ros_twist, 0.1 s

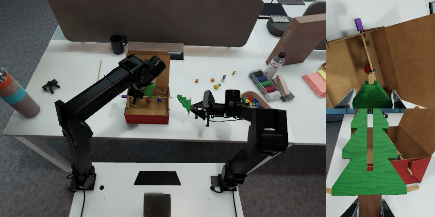R 305 -154 118, 21 95 -24, 98 -21 3, 22. L 346 90 221, 52 20 -83, 85 -27 46, 37. Camera -182 -1 871, 54 -2 -84, 0 -100 3

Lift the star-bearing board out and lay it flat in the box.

right_twist: {linear: {x: 0.000, y: 0.000, z: 0.000}, angular: {x: 0.00, y: 0.00, z: 0.00}}
right_gripper: {position: 0.009}
left_twist: {linear: {x: 0.006, y: 0.038, z: -0.140}, angular: {x: -0.14, y: 0.56, z: 0.31}}
left_gripper: {position: 0.026}
